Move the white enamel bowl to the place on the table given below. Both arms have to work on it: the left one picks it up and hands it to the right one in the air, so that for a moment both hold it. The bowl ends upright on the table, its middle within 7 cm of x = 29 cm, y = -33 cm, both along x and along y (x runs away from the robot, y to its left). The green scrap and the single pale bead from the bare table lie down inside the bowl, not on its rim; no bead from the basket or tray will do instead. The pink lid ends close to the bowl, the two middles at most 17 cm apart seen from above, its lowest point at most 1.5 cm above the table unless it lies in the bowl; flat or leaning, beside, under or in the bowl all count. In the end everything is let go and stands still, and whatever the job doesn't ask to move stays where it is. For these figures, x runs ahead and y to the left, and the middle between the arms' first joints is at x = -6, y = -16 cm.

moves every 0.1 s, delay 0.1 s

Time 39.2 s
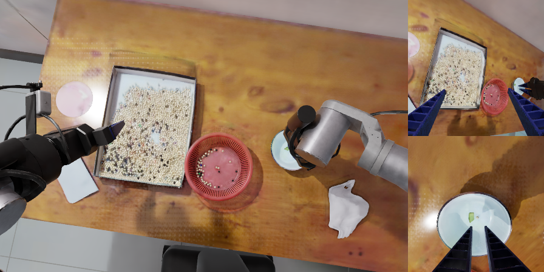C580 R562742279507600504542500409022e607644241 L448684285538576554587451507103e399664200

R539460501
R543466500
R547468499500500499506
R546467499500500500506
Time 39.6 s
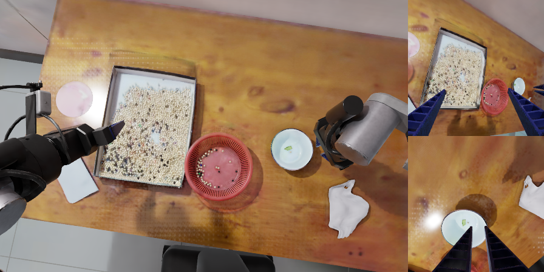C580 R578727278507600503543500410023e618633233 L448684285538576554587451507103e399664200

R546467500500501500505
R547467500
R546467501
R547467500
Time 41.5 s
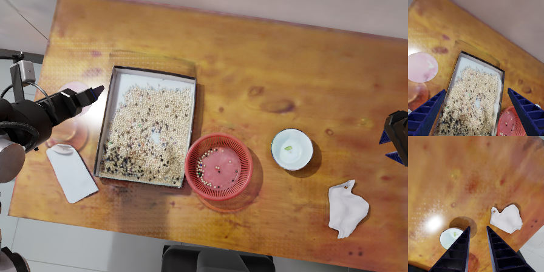C580 R606707277508600503542500409028e628620219 L431698308527575561588455517103e404669209

L465561527495496510500e513509522
L466563520493498512500e514508522
L469563513492500513500e514506521
L473559507492502514500e513505519
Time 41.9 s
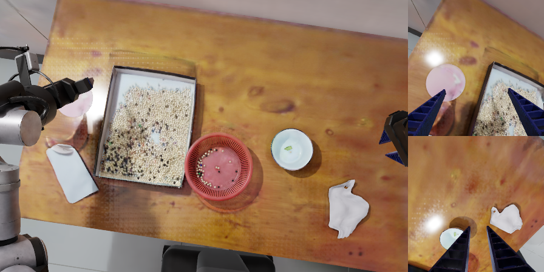C580 R606707277508600503542500409028e628620219 L416723320511581557593472523103e409672217

L476553501492503514500e513505517
L480545498493504513500e511504515
L484536497494504511500e509502512
L488526496495503508500e507501510
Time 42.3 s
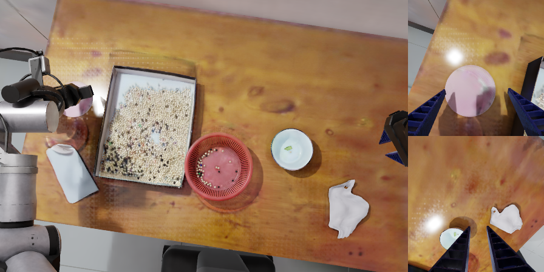C580 R606707277508600503542500409028e628620219 L406743321496587549598493520103e414674223

L494515497497502505500e505501506
L498506499e502501503
L501502500
hold
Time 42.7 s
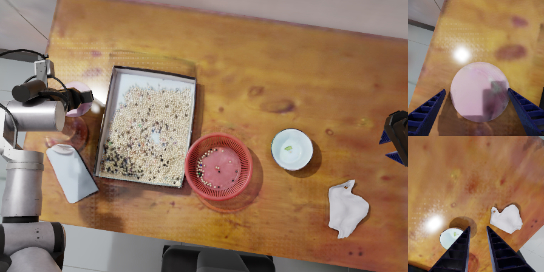C580 R606707277508600503542500409028e628620219 L403748320492588546598500518103e416674225

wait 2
L502502500
L504503499
L504504498
L503505498
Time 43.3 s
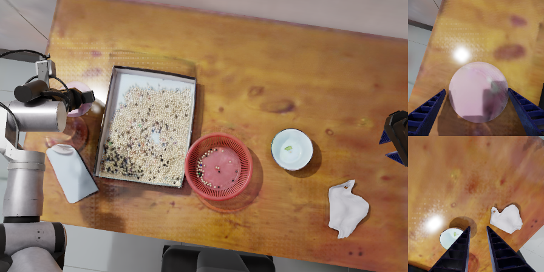C580 R606707277508600503542500409028e628620219 L404749320492588546598500517103e416675225

L501505499
L500505499
L500505499
L501504500
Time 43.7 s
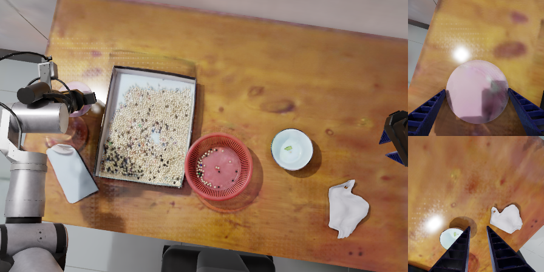C580 R606707277508600503542500409028e628620219 L404750319492588546598500518103e416675225

L500503500
L500502500
L500503500
L501503500
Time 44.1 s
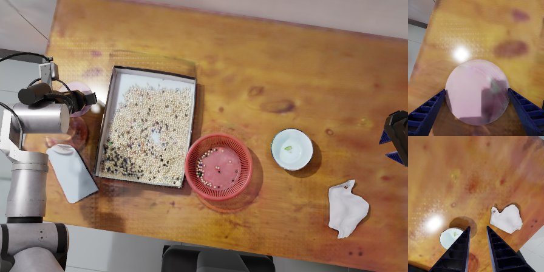C580 R606707277508600503542500409028e628620219 L404751319492588546598500518103e417675225

L500503500
L500503500
L500504499
L500500500
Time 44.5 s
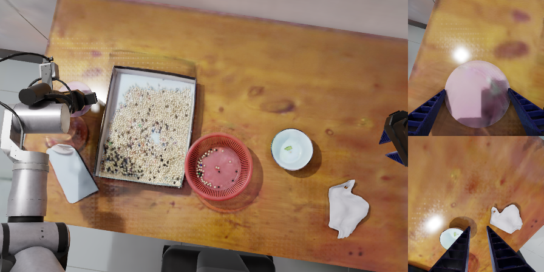C580 R606707277508600503542500409028e628620219 L404752320492588547598500517103e417675226

L500500500
hold
hold
hold
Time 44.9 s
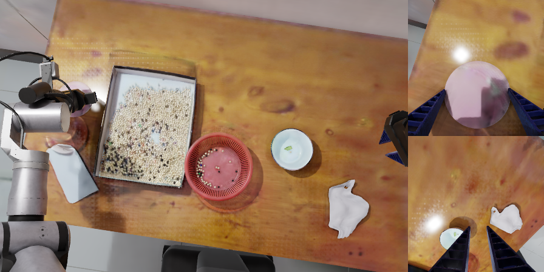C580 R606707277508600503542500409028e628620219 L404752320492588546598500517103e417675226

hold
L500501499501500500494
L500501499501500500494
L500501499500500500488
L500501500500500500488
L500501500500500500488
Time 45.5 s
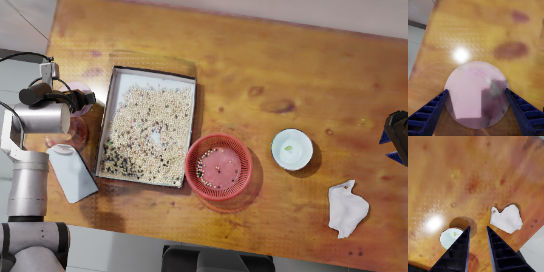C580 R606707277508600503542500409028e628620219 L404752320492588547598500517090e417675226

L500501499500500500488
L500501499500500500488
L500501499500500500488
L500501499500500500494
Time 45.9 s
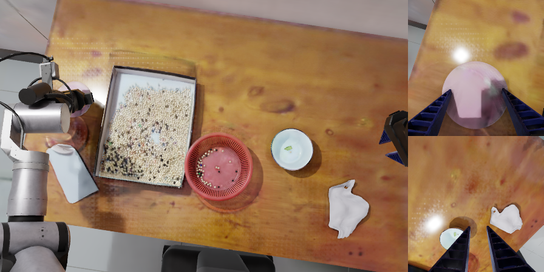C580 R606707277508600503542500409028e628620219 L404752320492588547598500517083e417675225

L501487499500500500494
L502472499500501500494
L518459503501507500504
L535457502502513500500
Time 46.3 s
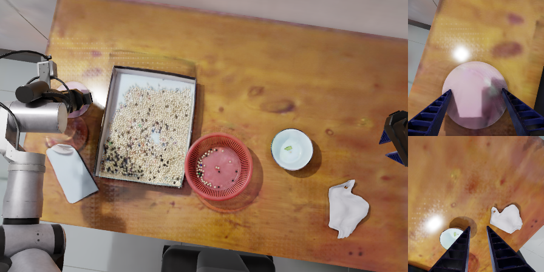C580 R606707277508600503542500409028e628620219 L406746319493589546599500515083e415674224

L546461501502516500500
L547464499501517500500
L550465499501518500500
L549464500501518500500
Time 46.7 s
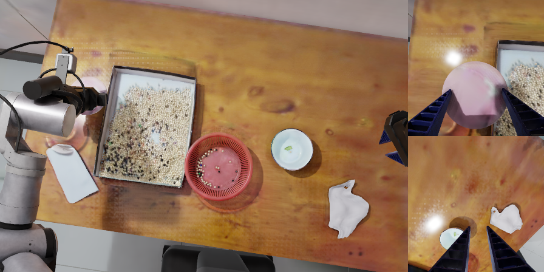C580 R606707277508600503542500409028e628620219 L424731317504588546600500493083e412672223

L550464500501518500500
L549463500502517500500
L550464499502517500500
L549464499502518501500
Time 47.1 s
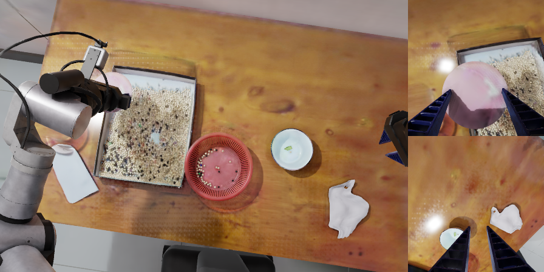C580 R606707277508600503542500409028e628620219 L444718315515588544595499469083e413669228

L549464499501518500500
L549464499501517500500
L530477501501510500500
L511491501501504500500e499494505
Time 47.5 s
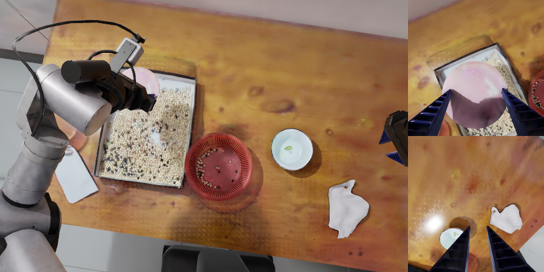C580 R606707277508600503542500409028e628620219 L463705314525588540585500448083e416666236

Le496496500
L500498501
L501498502
L501498502
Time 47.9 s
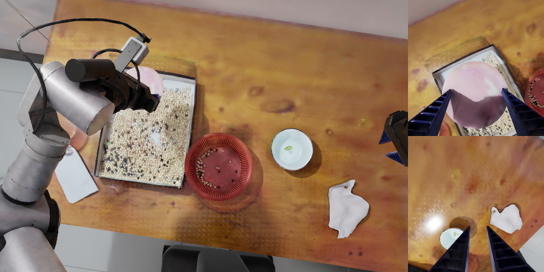C580 R606707277508600503542500409028e628620219 L464704313526588540584500446083e416664237

hold
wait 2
L505504502e502502501
L520515506499501497500e511507505
L542531511497503494500e524514511
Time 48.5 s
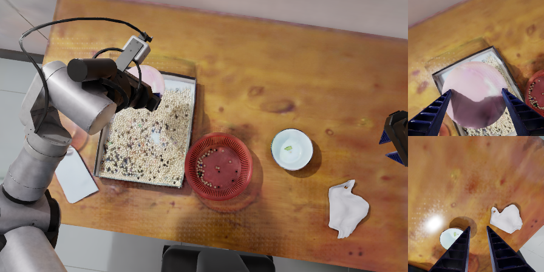C580 R606707277508600503542500409028e628620219 L466705314527588540584499446083e418665238

L561545512496506494500e537517516
L576554508496509496500e547517518
L586558502497511498500e554515518
L591557494499513500500e558512516
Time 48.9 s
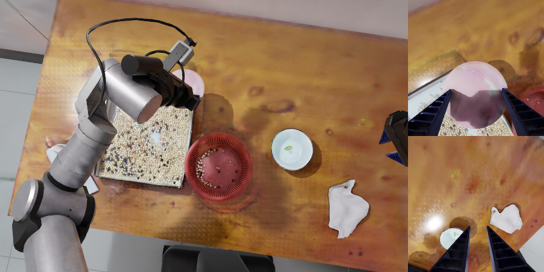C580 R606707277508600503542500409028e628620219 L493723318537587533578491438083e433671243

L588553487501514503500e559507512
L578546483502515505500e556503509
L564536483504514505500e549500505
L547526486504511505500e537499502
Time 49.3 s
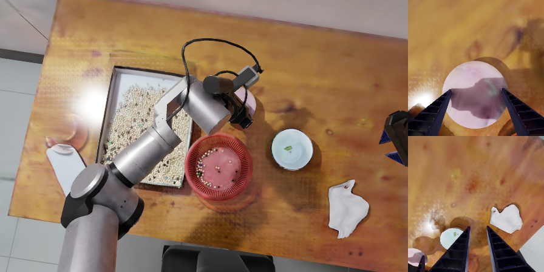C580 R606707277508600503542500409028e628620219 L528743312540588527564495424083e455674247

L527515491503507504500e523498501
L509505497501503502500e509499500
L500502500
hold
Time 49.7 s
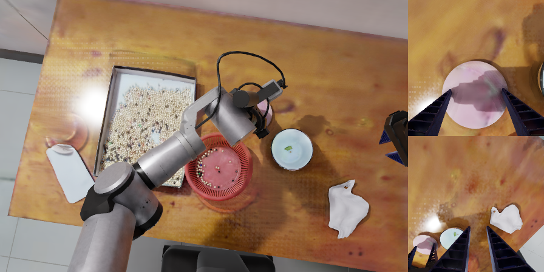C580 R606707277508600503542500409028e628620219 L537749308539588527558500418083e464674247

hold
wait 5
L501503500501500499500
L502507501
L501509499
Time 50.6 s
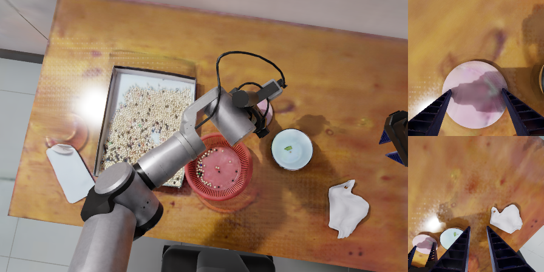C580 R606707277508600503542500409028e628620219 L538749309539588528558500418083e465674247

L500507499
L499504499500501500521e497497503
L499502498500501500521e496496504
L498501500500500501514
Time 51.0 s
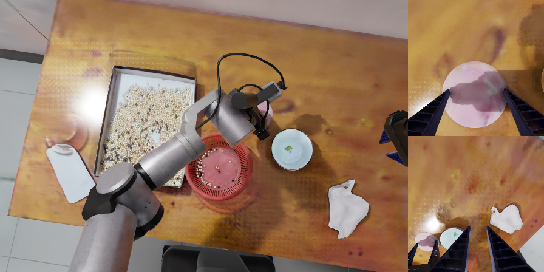C580 R606707277508600503542500409028e628620219 L538751309540588527557499418095e465674247

hold
hold
hold
hold
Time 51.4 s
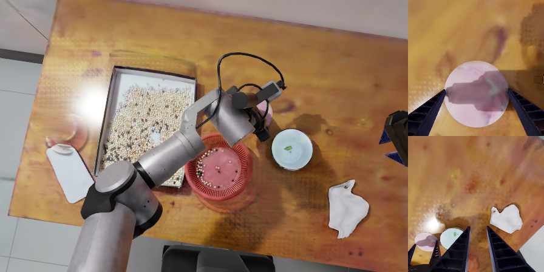C580 R606707277508600503542500409028e628620219 L538751309540588527557500418103e464673248

L499487499
L498473499
L488460495
L478455490
L471455487
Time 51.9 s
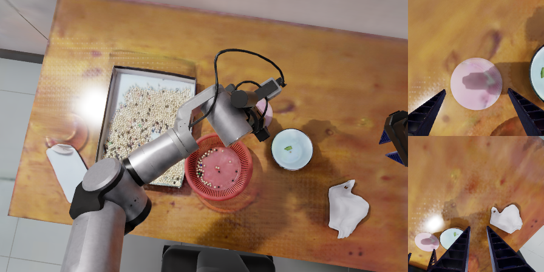C580 R606707277508600503542500409028e628620219 L534740307539588527558500418103e458672249

L472455486
L484473492
L497490498
hold
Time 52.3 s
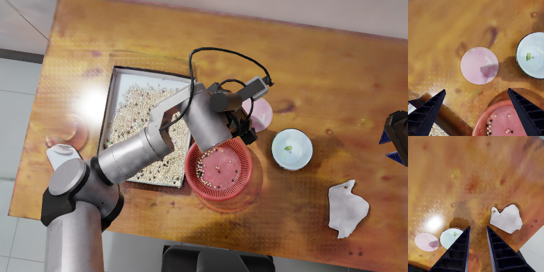C580 R606707277508600503542500409028e628620219 L525727303539588527557500418103e446670250

hold
hold
hold
hold
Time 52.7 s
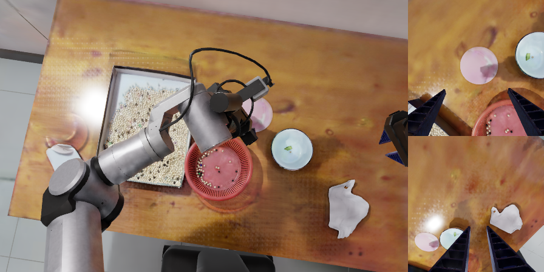C580 R606707277508600503542500409028e628620219 L525726303539588527557500418103e446670250

hold
hold
hold
hold
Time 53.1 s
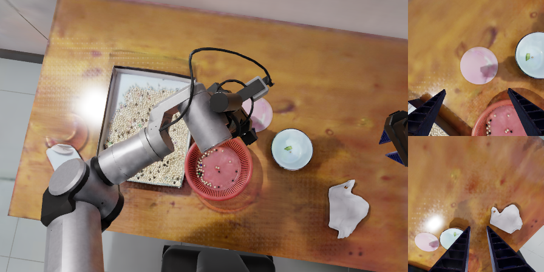C580 R606707277508600503542500409028e628620219 L525726303539588527557500418103e446670250

hold
hold
hold
hold
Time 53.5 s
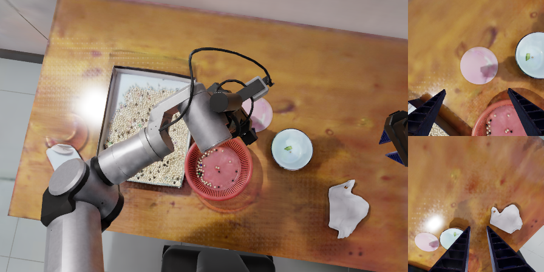C580 R606707277508600503542500409028e628620219 L525726303539588527557500418103e445670250

done
